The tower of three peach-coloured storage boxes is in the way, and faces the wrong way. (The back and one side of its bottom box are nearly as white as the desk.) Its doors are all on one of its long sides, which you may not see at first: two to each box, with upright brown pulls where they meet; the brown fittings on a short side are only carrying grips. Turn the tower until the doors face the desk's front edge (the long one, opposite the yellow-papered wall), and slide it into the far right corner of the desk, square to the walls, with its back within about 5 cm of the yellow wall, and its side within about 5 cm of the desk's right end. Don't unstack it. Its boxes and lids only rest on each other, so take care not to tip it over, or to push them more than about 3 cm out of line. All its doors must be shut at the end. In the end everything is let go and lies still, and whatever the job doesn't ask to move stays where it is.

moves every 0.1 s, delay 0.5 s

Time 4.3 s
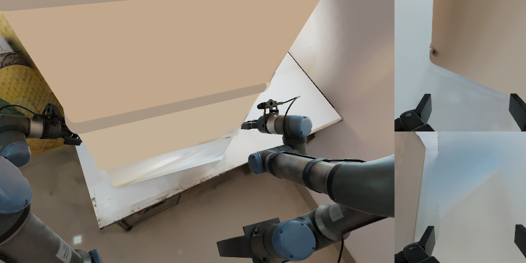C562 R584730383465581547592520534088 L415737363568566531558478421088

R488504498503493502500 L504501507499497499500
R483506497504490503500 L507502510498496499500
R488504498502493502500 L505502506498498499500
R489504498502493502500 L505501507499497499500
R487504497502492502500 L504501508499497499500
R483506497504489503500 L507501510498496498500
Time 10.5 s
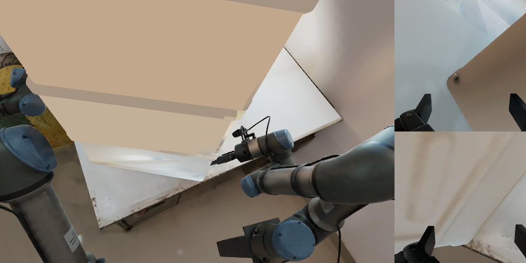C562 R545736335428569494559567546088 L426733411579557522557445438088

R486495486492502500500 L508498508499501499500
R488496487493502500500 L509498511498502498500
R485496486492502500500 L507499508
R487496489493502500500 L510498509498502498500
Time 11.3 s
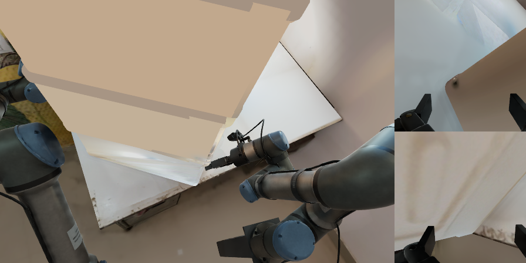C562 R543735329428569488561570537088 L429732416581555519554442439088

R489497492495501499500 L509500507498501498500
R487496489493502499500 L511499510497502498500
R490496492495502499500 L509499507498502498500
R492496494496501500500 L511497509498502498500
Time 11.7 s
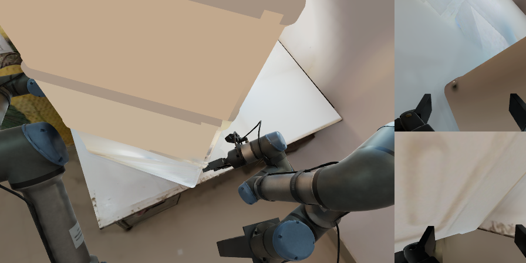C562 R537734323428567482563573526088 L432730421583554515551439440088

R491496493495501500500 L511499505498501498500
R502485504495505501500 L497487501502496502500
R523476521499507501500 L479473498507490506500
R534468534502508502500 L460467483512484510500
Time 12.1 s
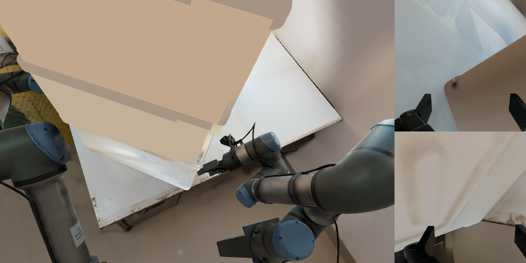C562 R534734320429567479564574520088 L433730424584553514550437440088

R542459544502511502500 L450459475514480512500
R531470534501508502500 L458467478512484510500
R531469535501508501500 L461470477511484510500
R530469536501508502500 L463470475511484510500
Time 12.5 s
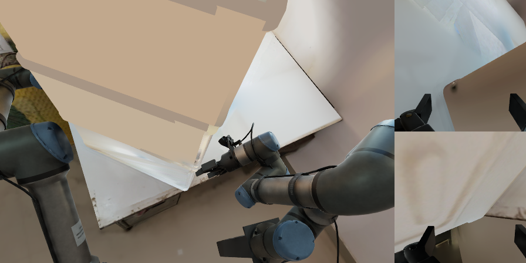C562 R536729322428566479565575514088 L430727424581555520554440441088

R530468536502508501500 L463469474511484510500
R529469536501508502500 L465470473511484510500
R529469537501508501500 L465470472511484510500
R529470538501508502500 L466469470511484510500
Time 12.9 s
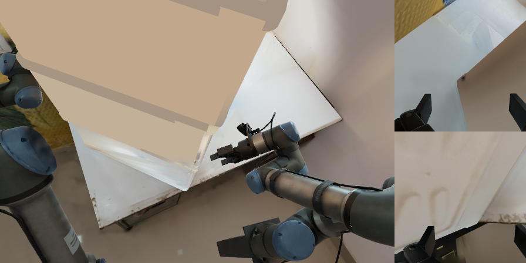C562 R548719334425565487564576508088 L417716417569559542572456446088

R528470538502508501500 L466469469511484510500
R527470538502508502500 L467469468511484510500
R527470538501509501500 L467470468512484510500
R527470538501509502500 L468469468512484510500
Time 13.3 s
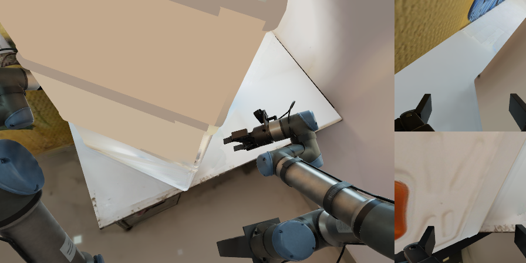C562 R558708347423564496564577502088 L404705407550559563586473457088

R527470538500508501500 L468470467511484510500
R527470539500508502500 L469469467511484510500
R527470539501508501500 L469469466511485510500
R526470539501509501500 L470469465512485510500
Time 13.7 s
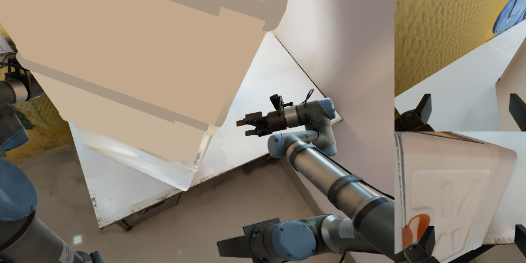C562 R568697361422562505562578497088 L392694396529554579595490472088

R526470539501508501500 L470469465511484510500
R526471540500508501500 L471469465511484510500
R526471540501508502500 L471468465511484510500
R516481525500506501500 L481480477507490506500
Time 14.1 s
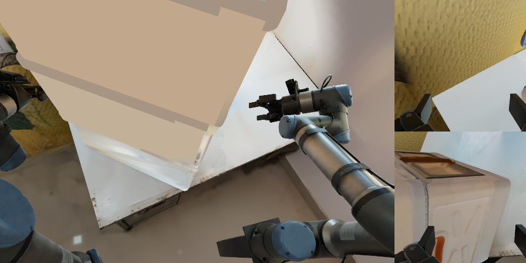C562 R579685377422561515560579491088 L380682383503542590600507493088

R507492511 L491492490503495502500
R499500500
R498500501 L499500501
R500500500 L500500500
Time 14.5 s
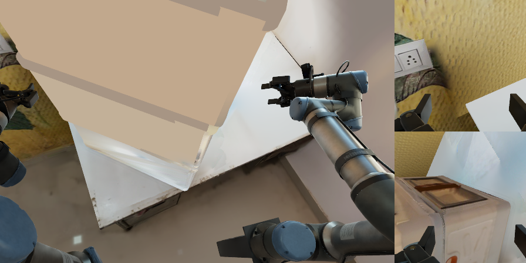C562 R588676389423560522558580486088 L371672372483530594598518512088

R500500500
hold
hold
hold
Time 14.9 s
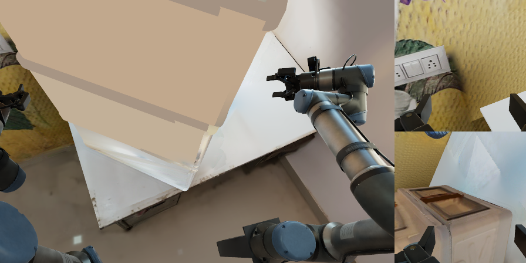C562 R589674392423559524557580485088 L369670370479528594597519516088

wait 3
L508517498498500500500
L531561489492500501500
L563612470485501503500
L551588473488501502500
L560592455486502504500
L566590437483502506500
L560580443485503505500
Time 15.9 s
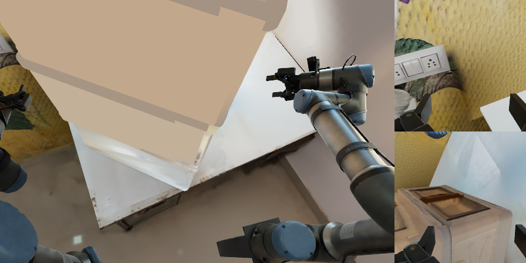C562 R589674392423560524558580485088 L375683367478532592597521515088

L543552447488502505500
L527531461492502504500
L524528466492501503500
L505506492
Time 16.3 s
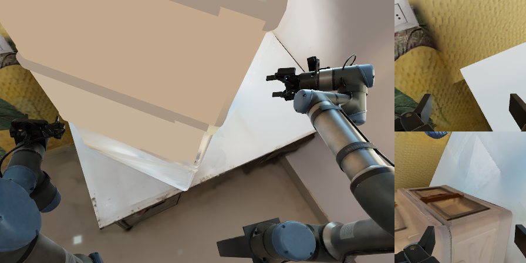C562 R589674392423560524558580485088 L396714352478546586596527509088

hold
hold
hold
hold
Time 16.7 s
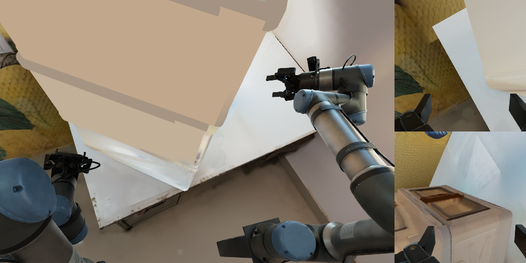C562 R589674392423560524558580485088 L409729336477556580594533504088

R500501500 L501501507
R500502501 L502501513
R500503501 L503502518
R499503502 L503503517
R499504502 L503504517
R499505502 L502503517
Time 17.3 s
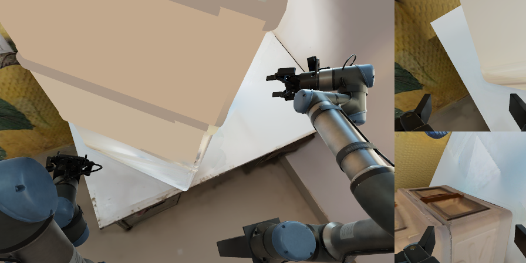C562 R589674392423560524558580485088 L409729336477556580594533504088

R500504502 L502503514
R499509504 L501502512500501501500
R498514506 L501503510
R497518508500499501500 L501502510
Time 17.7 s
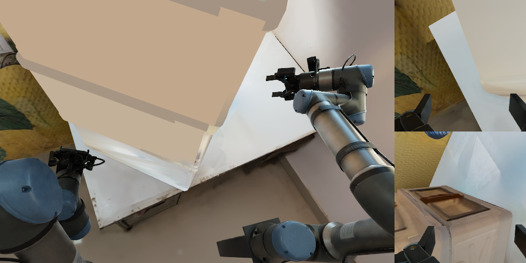C562 R589675392423559525558580485088 L410730343477556580594533504088

R497518507 L501502509
R497517507 L501501509
R498517507 L501502510
R498518508501500500500 L502501510500501500500
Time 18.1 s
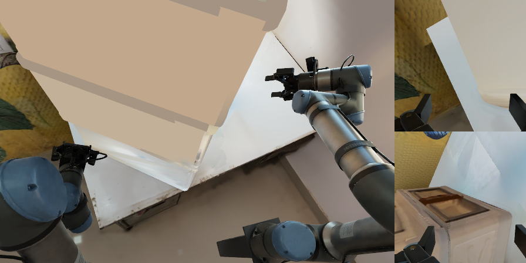C562 R589678394423559525558580485088 L410731348477556580594534503088

R498518508 L502501509
R497518507501499501500 L502500509500502500500
R496518506 L502500510
R495518505 L503499511501502500500
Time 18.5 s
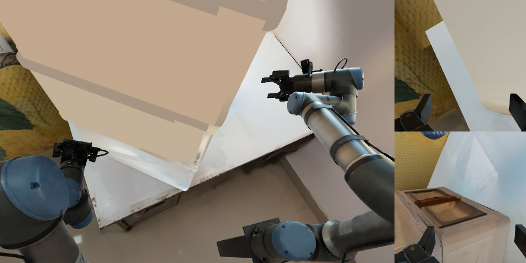C562 R588683397423559524557581486088 L411731351477556580594534503088

R496518505 L502499511
R496518506 L503499511501502500500
R496518506500499501500 L503499511500503500500
R496518506 L503499510
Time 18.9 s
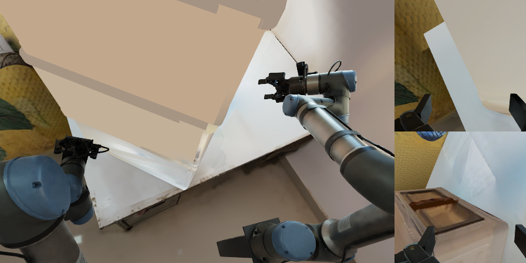C562 R587689399422558524557581487088 L411731354478556580594534502088

R496517505 L502499510
R495517504 L501498510501501500500
R494518503500499500500 L503498511501502500500
R494519503 L504498512
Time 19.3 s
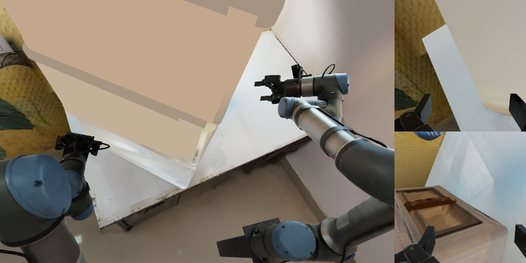C562 R585695401422557524556582488088 L412730358480555581594535499088

R494519504501499501500 L504499512501503500500
R494518504 L503499512
R494518503 L503499512
R494518503 L503498512500502500500
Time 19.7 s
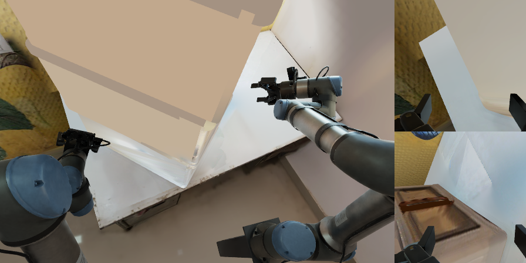C562 R583701403421557524556582489088 L412730361482554582594535498088

R495515502 L503499509
R494515502500499501500 L503499509501502500500
R493515501 L503499511501502500500
R492518501 L504498514
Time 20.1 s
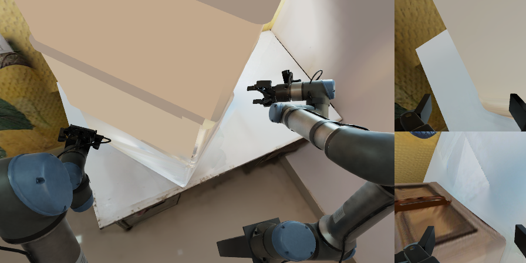C562 R581706404421556524555583490088 L413729365483554583594535496088

R494513500 L504499510
R494514500500500500500 L504499510501502500500
R493515500 L504500511501503500500
R494514500501499500500 L504499511
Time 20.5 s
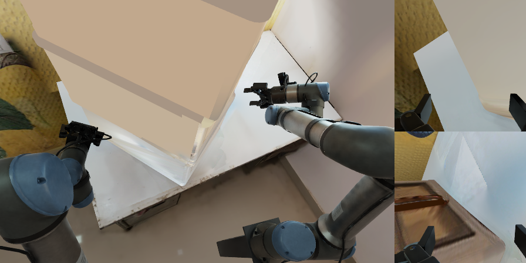C562 R579712405420555523555583491088 L414728369485553583593535494088

R494513500 L504499511
R494513499 L505499512500502500500
R493511499 L505499511
R494511499500500501500 L504499511501503500500
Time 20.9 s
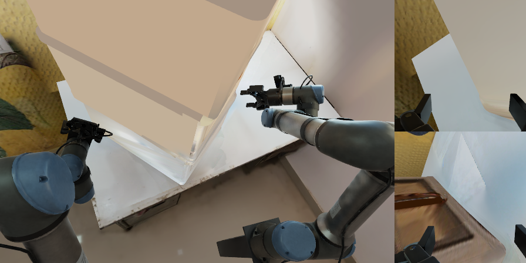C562 R577716405420555524555583491088 L415728373487552584593535493088

R493512499 L505499512
R494511498 L505499511
R494510498 L505499511500502500500
R494510498500499500500 L505500512500503500500
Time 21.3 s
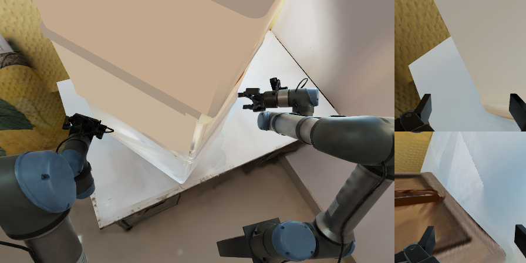C562 R574720405420555523555583492088 L416727377489552585593536491088

R494510499 L505499511
R495509498 L505499511501502500500
R494510498 L506499512501502500500
R495509498 L506499511
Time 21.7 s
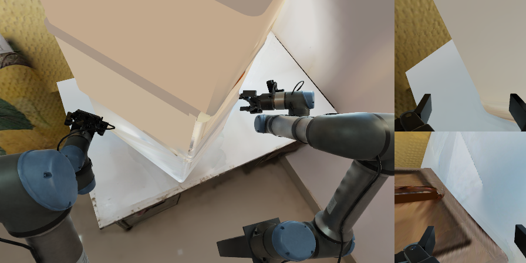C562 R572723404419554524554584493088 L417727380490551585593536490088

R495509498 L506499511500503500500
R495509498500500501500 L506499512
R494509498 L506499512
R494508498 L507500511501502499500
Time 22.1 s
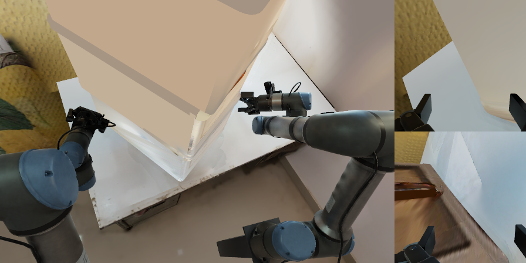C562 R570726404419554523554584494088 L419726385492550586592536487088

R494507497 L507500512501503499500
R494509497 L509499515501504500500
R496507498 L506499509
R496507498 L506499509
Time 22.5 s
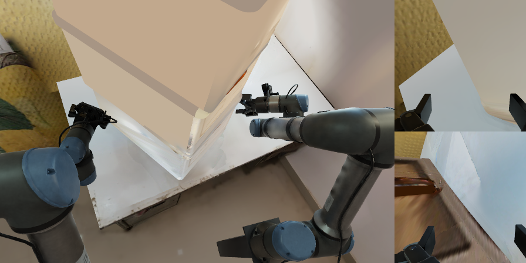C562 R568729403419553523553584494088 L420725389494550586592536485088

R496507498 L507500511500502499500
R495508497 L509499516501503499500
R496506498 L507500510
R496506498 L507499509
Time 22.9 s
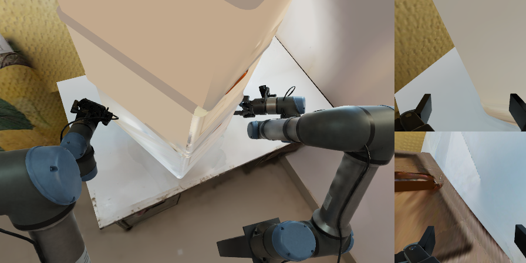C562 R566731403418553523553584494088 L422725393497549587591536483088

R496507498 L507499511500502500500
R495508498 L509498515501503500500
R496506498 L507500511501503500500
R496505498 L507500510501503500500
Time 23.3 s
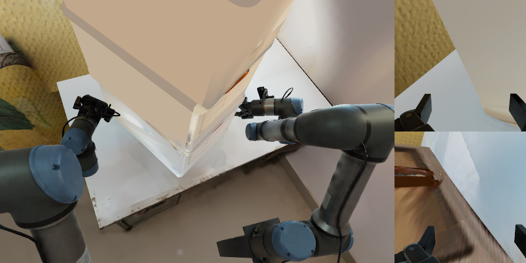C562 R564732402418553523553584494088 L424724397499549587591536481088

R497505498 L508499511
R496506498 L510498514500503500500
R496507498 L510498514500503500500
R496505498 L507499510500503500500
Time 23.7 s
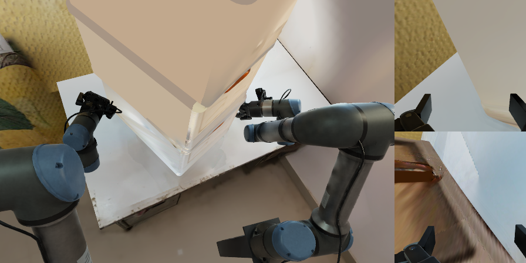C562 R563734401418553523553584494088 L426723401501548588591536479088

R498504497500499500500 L507500510501503500500
R499503495 L508500511501504500500
R500503492 L510499514501505500500
R501502491500498500500 L511499514501505500500
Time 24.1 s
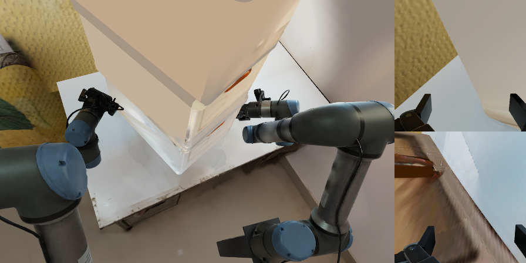C562 R562735401418553523553584494088 L429722405503548588590537477088

R501500494 L508499509500503500500
R501498492 L508499510500504499500
R501498489500498500500 L509499511500505499500
R501497486 L510497515501506499500
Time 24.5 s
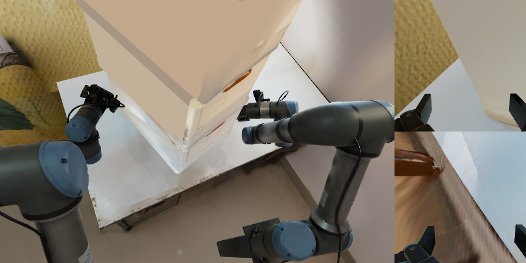C562 R562736399418553523553584494088 L431722410507546588589537473088

R500497486501497499500 L509499514501506500500
R500497486 L508499514501506500500
R500498491 L506500509501504500500
R500499491501498500500 L507501509500504500500
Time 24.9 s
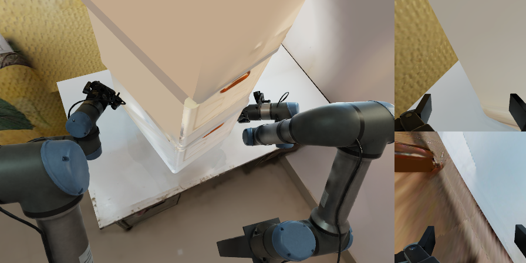C562 R562736397418553522554584495088 L433721413511546588588537470088

R500498490 L511498519501507500500
R500498486 L510499514501506500500
R500497486500498500500 L510499514501506499500
R500497487 L510499514501506499500
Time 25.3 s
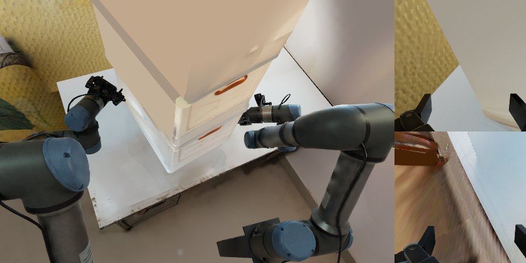C562 R563735393419554521555584497088 L435720416515546588587537466088

R499498491501498500500 L507500509500504499500
R499498490501498500500 L507500509500504500500
R498498489 L508500509500504500500
R498498486500497499500 L511498513501506500500
